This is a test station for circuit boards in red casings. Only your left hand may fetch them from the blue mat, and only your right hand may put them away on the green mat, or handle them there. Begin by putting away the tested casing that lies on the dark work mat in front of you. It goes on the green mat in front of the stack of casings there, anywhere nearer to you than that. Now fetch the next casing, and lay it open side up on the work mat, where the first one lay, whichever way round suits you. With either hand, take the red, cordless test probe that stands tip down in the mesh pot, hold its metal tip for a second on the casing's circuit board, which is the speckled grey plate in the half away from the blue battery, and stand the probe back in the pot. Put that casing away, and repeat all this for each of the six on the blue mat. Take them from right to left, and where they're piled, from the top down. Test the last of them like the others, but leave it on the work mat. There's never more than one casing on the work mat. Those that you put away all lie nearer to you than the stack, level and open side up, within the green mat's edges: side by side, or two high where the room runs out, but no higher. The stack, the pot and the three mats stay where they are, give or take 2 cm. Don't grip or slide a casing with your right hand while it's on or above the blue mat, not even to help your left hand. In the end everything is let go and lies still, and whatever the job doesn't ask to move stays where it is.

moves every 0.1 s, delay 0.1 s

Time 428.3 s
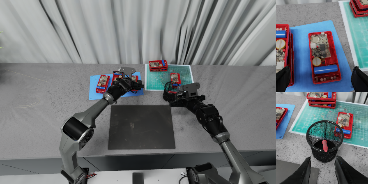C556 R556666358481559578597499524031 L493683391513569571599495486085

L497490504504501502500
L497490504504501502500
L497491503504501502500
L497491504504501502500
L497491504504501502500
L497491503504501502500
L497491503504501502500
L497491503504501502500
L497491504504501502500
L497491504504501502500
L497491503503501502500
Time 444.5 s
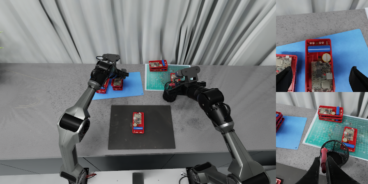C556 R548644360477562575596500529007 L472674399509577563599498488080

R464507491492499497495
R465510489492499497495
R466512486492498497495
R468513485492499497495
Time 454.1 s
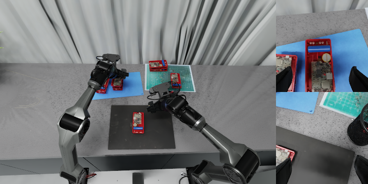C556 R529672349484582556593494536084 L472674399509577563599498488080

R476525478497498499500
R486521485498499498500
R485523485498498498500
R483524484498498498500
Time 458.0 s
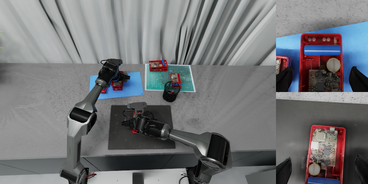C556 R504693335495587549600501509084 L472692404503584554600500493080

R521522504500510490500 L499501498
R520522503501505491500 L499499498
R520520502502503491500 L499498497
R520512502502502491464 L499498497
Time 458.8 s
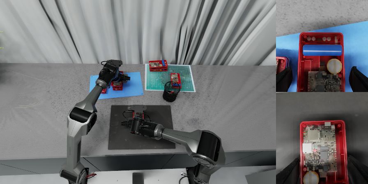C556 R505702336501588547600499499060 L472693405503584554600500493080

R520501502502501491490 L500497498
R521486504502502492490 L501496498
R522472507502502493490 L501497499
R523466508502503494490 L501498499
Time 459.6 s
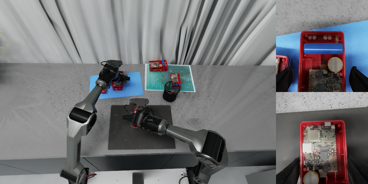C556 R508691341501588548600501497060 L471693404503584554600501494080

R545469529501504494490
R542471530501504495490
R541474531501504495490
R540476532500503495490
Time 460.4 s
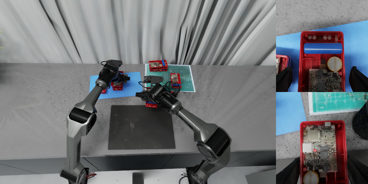C556 R523677363501587550600503492060 L471693404503584554600501494080

R528487520499501496490
R528487519500501496490
R529486522501501497490
R533483529502501498490
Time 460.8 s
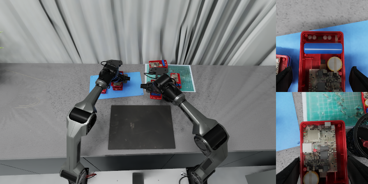C556 R529673373501586551600504492060 L471693404503584554600501494080

R528486520
R529486519501500497490
R530485521502500497490
R534483527503500498490
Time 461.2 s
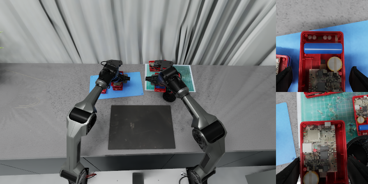C556 R535670383500585553600505492060 L471693404503584554600501494080

R528486518503501498490
R530486517503500498490
R532485519504500498490
R537483525506499499490
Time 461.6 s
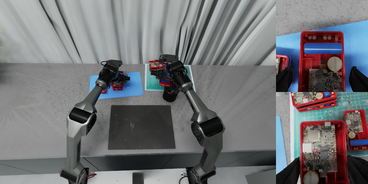C556 R542669391500584554600504493060 L471693404503584554600501494080

R530484517505500499490
R531486515505500498490
R534488515505499498490
R541488518505499498490
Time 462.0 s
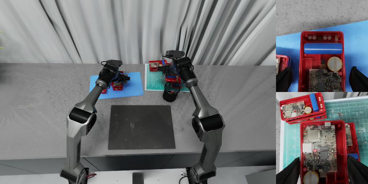C556 R551669399501582557600504493060 L471693404503584554600501494080

R545493516504499498490
R545498513503500498490
R543501510502499498490
R530498505
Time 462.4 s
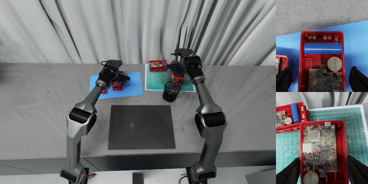C556 R564671406502581558600503493060 L471693404503584554600501494080

R528504502
R529509500500499499490
R534514501499499499490
R534519499497499499490
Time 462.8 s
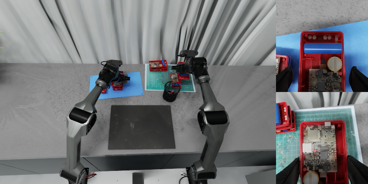C556 R573677408502582557600501494060 L471693404503584554600501494080

R531522497496499500490
R527524496496498500490
R519527495496498500490
R512529494496498500490
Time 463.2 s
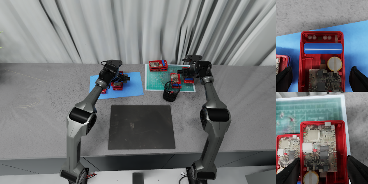C556 R583689409502586552600500496060 L471693404503584554600501494080

R506518493
R503510493
R502503493
R502499492500501501514
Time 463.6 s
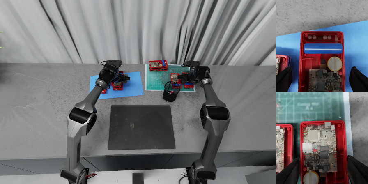C556 R584700408502588548600500497060 L471693404503584554600501494080

R502496491499501501513
R502488491499501501508
R502484491
R502469488500500501500
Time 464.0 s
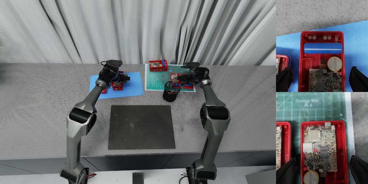C556 R584702408502588548600500497072 L471693404503584554600501494080

R502455484
R502448483501499500500
R501448472504498499500
R499452462505496497500
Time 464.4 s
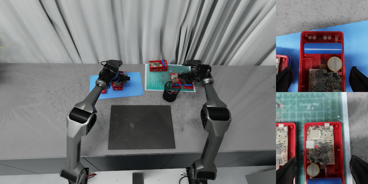C556 R584694407501588547600500498072 L471693404503584554600501494080

R499460457505496496500
R496465457505495495500
R492468456505494494500
R489470456505493494500
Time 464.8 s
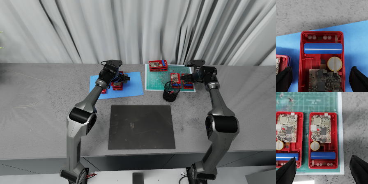C556 R584684396503586552600496501072 L471693404503584554600501494080

R485472457506493494460
R483474457506494494460
R482476459506494494474
R480477461506495494494
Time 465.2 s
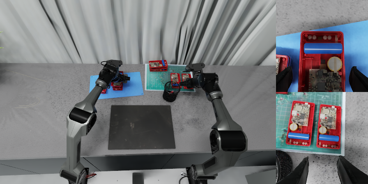C556 R578676383503582557599490509034 L471693404503584554600501494080

R478479462505495494500
R477481463505495494500
R474484465504495494500
R474487467503496493500
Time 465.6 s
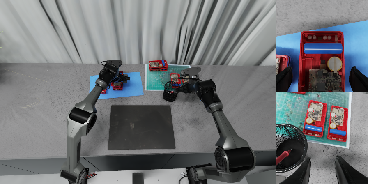C556 R569668373504577564597483515031 L471693404503584554600501494080

R477490471502497493500
R486494477501499494500
R490499482501500494500
R492503485501501494500
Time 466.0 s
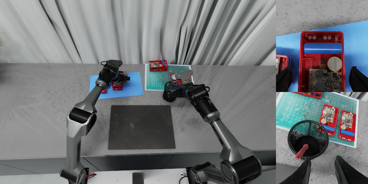C556 R558663365503573568595478520031 L471693404503584554600501494080

R494505487500501494500
R496504489500501494500
R499504491500501495500
R502504492500501495500
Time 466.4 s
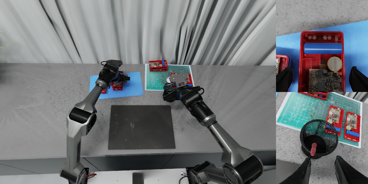C556 R553663363503572569595476521031 L471693404503584554600501494080

R503504492500501494500
R503503493500501494500
R503503493500502494500
R506503494500502494500
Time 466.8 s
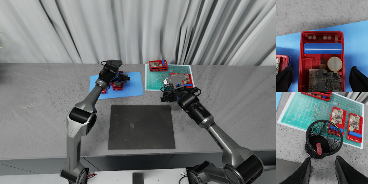C556 R550663362503571570594475522031 L471693404503584554600501494080

R509504495499502494500
R511504496499502494500
R513504496499502494500
R513504496499502494500
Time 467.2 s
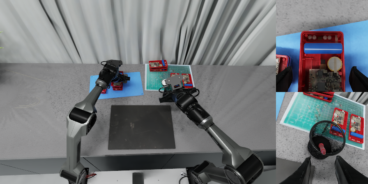C556 R549663361503571571594474522031 L471693404503584554600501494080

R513504496499502495500
R512503496499502495500
R512503497499502495500
R512503497499502495500
R512503497499502495500
R512503497499502495500
R512503497499502495500
R511503497499502495500
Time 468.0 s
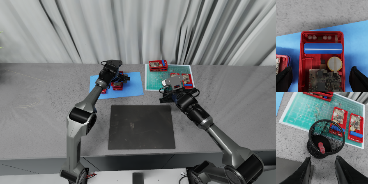C556 R550664361504571571594473522031 L471693404503584554600501494080

R508502498499502496500
R505501499
R503500499
hold
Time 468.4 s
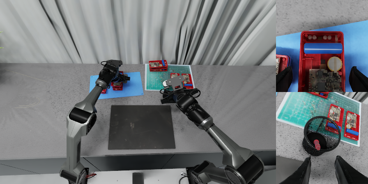C556 R552664361507571570593470521031 L471693404503584554600501494080

hold
hold
L500500500500500499469
L500500500500500499469
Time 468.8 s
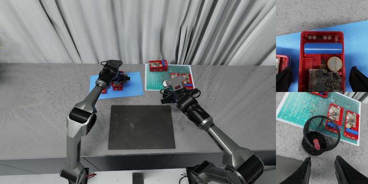C556 R552664360507571570593470521031 L471693404503584554600501494074

L500500500500500500481
L500500501501500500490
L500500501501500500490
L500500501500500499490
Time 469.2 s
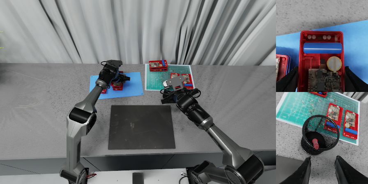C556 R552664360508571570593470520031 L471693404503584554600501493060

L503485497501500499490
L505470494503500499490
L511472481
L517478471503500499490
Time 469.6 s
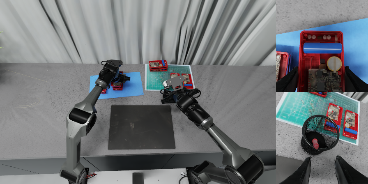C556 R552664360508571570593470520031 L472690402502584554600501493060

L520489466
L521499465
L520503466501500500490
L519504465
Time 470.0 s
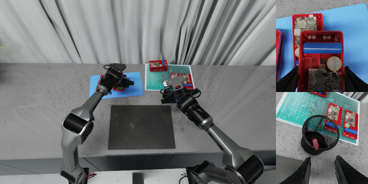C556 R552664360508571570593470520031 L478686389502584554600502493060

L513502477
L513503477501499500490
L514505474
L517508467
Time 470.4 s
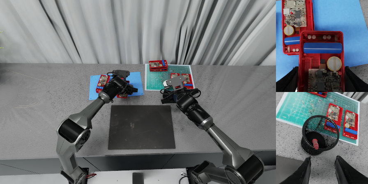C556 R552664360508571570593470520031 L483687379502584554600502493060

L514507477
L514508477500499501490
L514510474
L515512466499499503490
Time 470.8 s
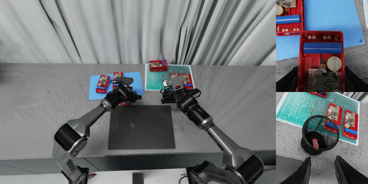C556 R552664360508571570593470520031 L488687369502584555600501493060

L511511475
L509512475499499503490
L508514471499498504490
L509516464499498505490
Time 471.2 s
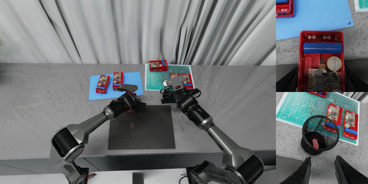C556 R552664360508571570593470520031 L493689358503584555600501493060

L506514474499498505490
L505515475500498506490
L506517473500498506490
L508520466500498507490
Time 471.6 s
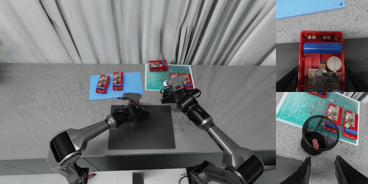C556 R552664360508571570593470520031 L498691348502584555600502494060

L504517476500498506490
L503524482500498506490
L503532484500498507490
L502531488500499507490
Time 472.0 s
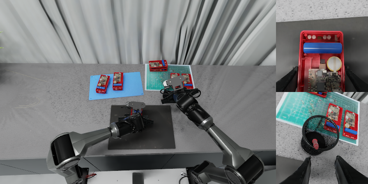C556 R552664360508571570593470520031 L502695337501584555600502495060

L499531494500499507490
L495530500500499507490
L493526502500499507522
L492522501499499508522
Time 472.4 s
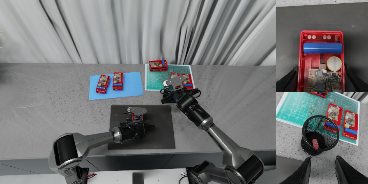C556 R552664360508571570593470520031 L503700335502584555600501495063

L492513502499499508515
L491509502499499508500
L489494506499499507500
L488479511499498506500
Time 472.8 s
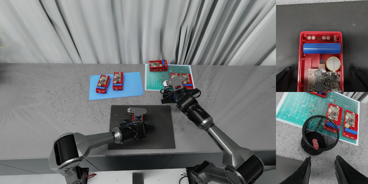C556 R552664360508571570593470520031 L504701335502584555600501495080

L483477523499499505500
L478482533499499505500
L476490539499500505500
L482498529499500505500
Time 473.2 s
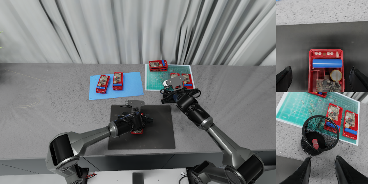C556 R552664360508571570593470520031 L499691343503584555600500495080

L483501529499500504500
L483502533499501504500
L482500540499501503500
L486504532499501504500
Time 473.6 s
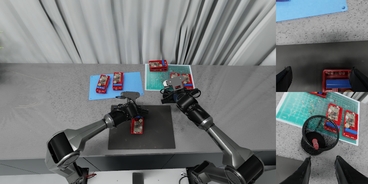C556 R552664360508571570593470520031 L495688351503583555600500495080

L487505532499501503500
L486505534499501503500
L484502541500502502500
L486504533
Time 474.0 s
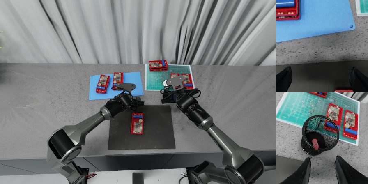C556 R552664360508571570593470520031 L490685361504583556600500494080

L486504534
L486502536499501501500
L484500541500501500500
L486503533
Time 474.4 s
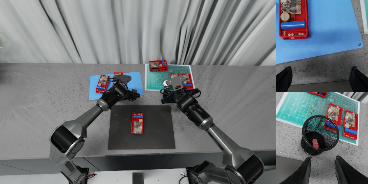C556 R552664360508571570593470520031 L484682374505582557600499493080

L485503533
L485501536
L483500538499501500500
L485502530
